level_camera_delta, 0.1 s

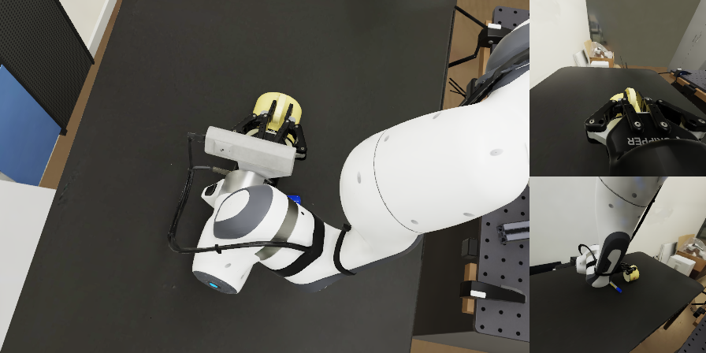R 30 880 400, 29 28 91, 96 -6 -29, 27. Camera 989, 0 95 30, 100 0 0

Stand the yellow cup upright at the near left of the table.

R487495501506499505499
